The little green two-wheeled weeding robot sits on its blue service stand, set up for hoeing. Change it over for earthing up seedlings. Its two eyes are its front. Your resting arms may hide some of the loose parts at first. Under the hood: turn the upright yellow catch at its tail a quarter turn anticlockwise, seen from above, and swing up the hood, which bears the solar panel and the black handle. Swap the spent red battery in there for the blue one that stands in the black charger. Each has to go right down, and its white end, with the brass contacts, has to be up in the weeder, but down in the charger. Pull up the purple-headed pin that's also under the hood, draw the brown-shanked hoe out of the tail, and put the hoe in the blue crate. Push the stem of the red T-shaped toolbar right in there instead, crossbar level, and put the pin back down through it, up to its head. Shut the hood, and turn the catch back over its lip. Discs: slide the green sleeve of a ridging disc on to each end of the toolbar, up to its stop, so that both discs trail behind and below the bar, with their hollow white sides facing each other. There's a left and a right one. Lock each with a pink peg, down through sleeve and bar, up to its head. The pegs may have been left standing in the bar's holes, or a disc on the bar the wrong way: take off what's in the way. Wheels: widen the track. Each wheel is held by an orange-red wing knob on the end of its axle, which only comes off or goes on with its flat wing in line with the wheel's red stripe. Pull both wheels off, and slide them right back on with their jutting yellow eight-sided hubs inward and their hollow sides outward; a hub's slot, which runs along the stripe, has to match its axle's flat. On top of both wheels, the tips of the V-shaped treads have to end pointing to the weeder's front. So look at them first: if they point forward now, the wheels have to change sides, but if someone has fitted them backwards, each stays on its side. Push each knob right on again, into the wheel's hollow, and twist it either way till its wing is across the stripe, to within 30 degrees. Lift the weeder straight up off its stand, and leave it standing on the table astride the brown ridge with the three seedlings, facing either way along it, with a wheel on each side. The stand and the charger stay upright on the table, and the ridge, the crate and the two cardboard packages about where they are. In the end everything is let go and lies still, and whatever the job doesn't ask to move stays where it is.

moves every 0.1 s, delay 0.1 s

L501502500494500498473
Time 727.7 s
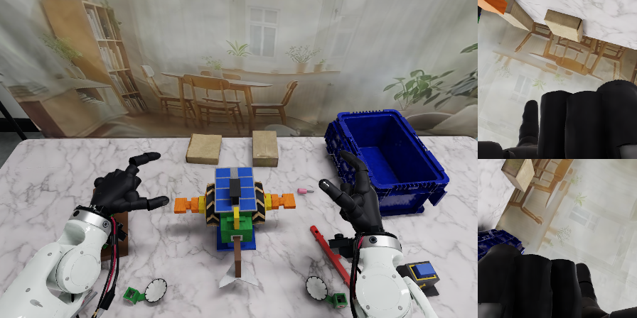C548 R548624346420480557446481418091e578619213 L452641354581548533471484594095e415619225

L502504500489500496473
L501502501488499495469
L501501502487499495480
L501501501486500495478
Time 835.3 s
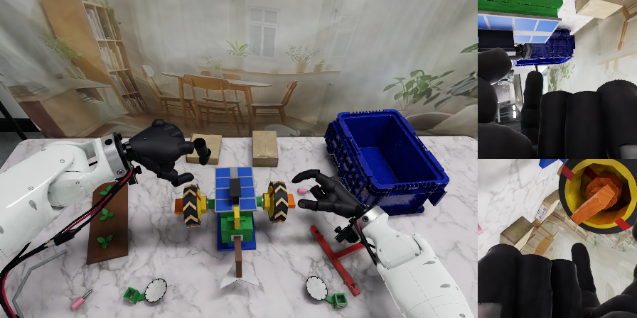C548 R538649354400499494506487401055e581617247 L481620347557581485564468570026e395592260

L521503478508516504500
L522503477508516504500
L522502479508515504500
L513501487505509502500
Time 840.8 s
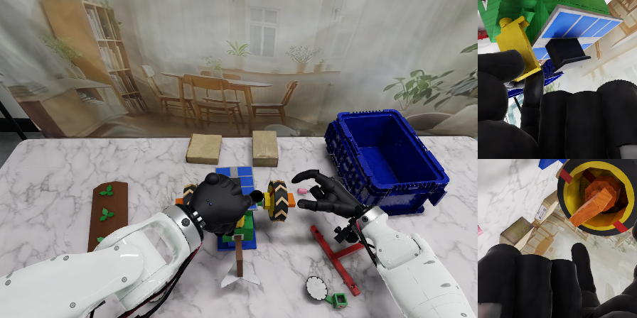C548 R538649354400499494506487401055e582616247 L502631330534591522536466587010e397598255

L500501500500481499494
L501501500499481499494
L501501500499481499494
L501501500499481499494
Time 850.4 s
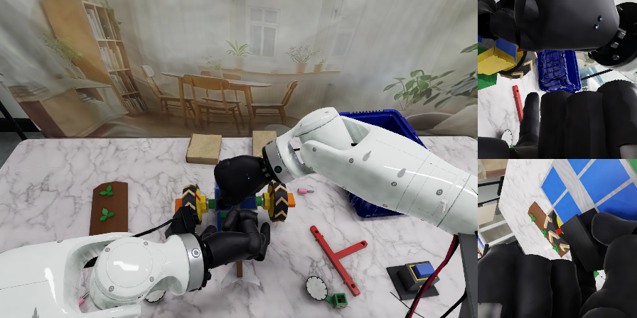C548 R499633345497597526600500509012e590579284 L501624324493543590600500507081e391585261

R500485510485500499500 L500500507
R500488510489501499500 L499500514
R501492508491501499500 L499499516
R501495506495501499500e493484509 L500498510
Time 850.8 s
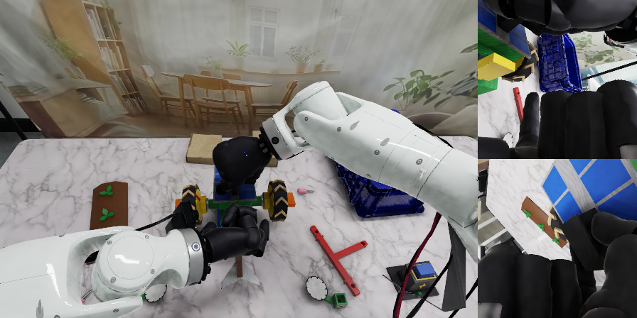C548 R498628348499600508600501509012e584575289 L501624328493543590600500507081e391585262

R502497505497501500500e496484507 L500498508
R503498504497500499500 L500499508
R503498503496500499500 L500499509
R502498503497500499500 L500499509
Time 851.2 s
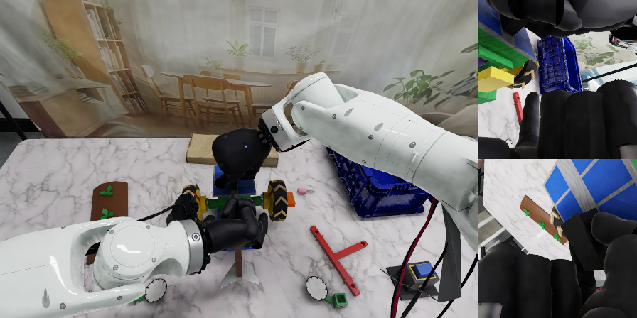C548 R498627349499600503600501509012e581570292 L501624331493543590600500507081e392585263

R502498503497500499500 L500498509
R502498504497500499500e493487506 L500498509
R502498503e495486505 L501499506
R503500502 L501499503
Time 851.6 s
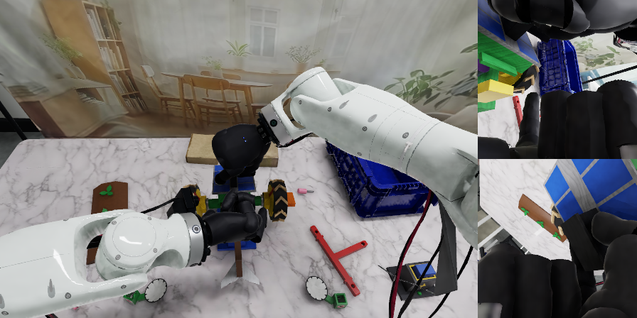C548 R498626350499600499600501509012e579568293 L500624334493543590600500508081e392584264

R502501501
R502500501
R502500501
R502500501
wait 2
L499501507
L498502513
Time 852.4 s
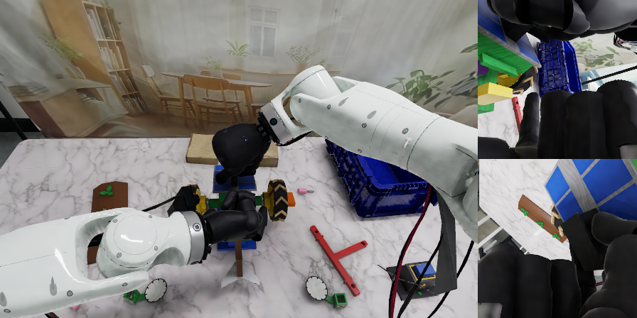C548 R498626350499600499600501509012e578567294 L501624335494543590600500507081e393584265

L497501512
L498501510
L499502509
L499502509500499499500
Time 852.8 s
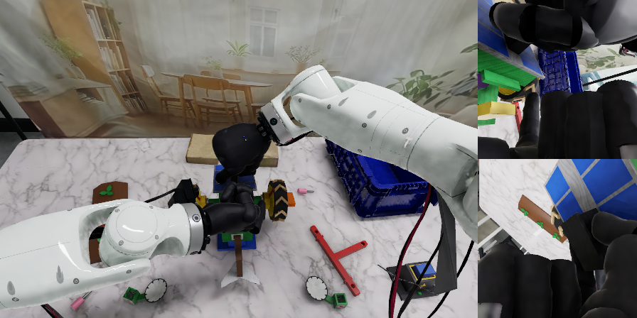C548 R498626350499600499600501509012e578566294 L500625339493543590600500507081e394584266

L500501505
L500501505
L499502506
L499502507
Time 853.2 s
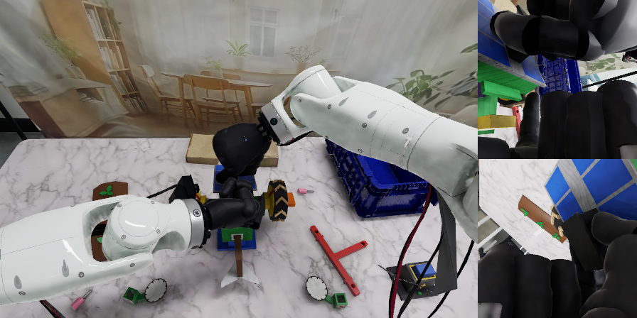C548 R498626350499600499600501509012e578566294 L500626341493543590600499508081e395585266

L499501506
L500500503501500500479
L500499501501500500479
L500500500500500500492
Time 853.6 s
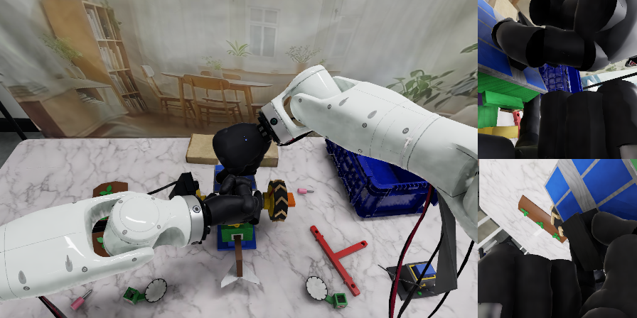C548 R498626350499600499600501509012e578566294 L499626343493542590600499508066e395585267

hold
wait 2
L500500500500500500491
L500500500500500500491
L500500500500500500491
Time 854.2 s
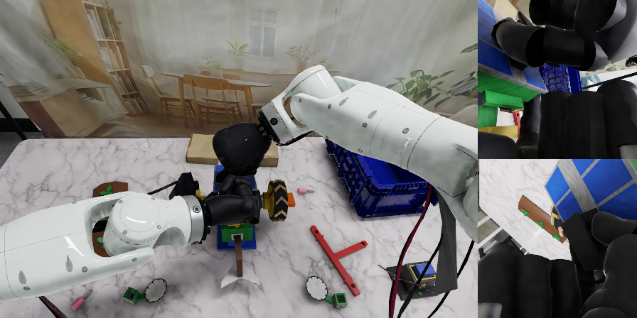C548 R498626350499600499600501509012e578566294 L499626343493542590600499508066e395585267

hold
hold
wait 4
R500501500499500500530
R500501500499500500530
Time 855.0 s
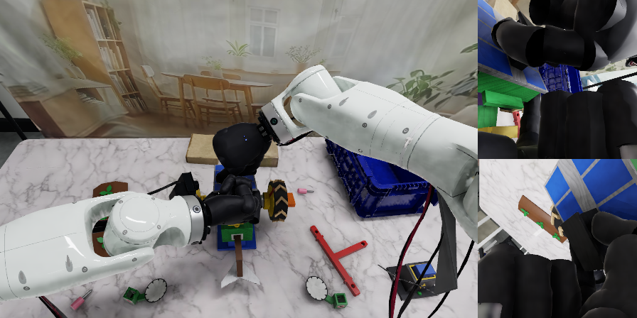C548 R499626350499600499600501509020e578566294 L499626343493542590600499508066e395585267

R499500499500500500515
R498499498
R499499498
hold
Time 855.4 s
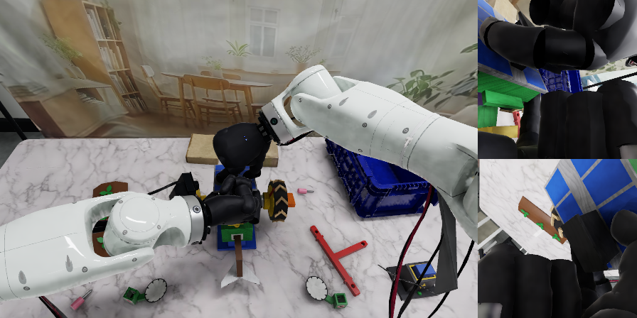C548 R499626350500600499600500509034e578566294 L499626343493543590600499508066e395585267

hold
R500487500
R500474501
R503469504501502500500
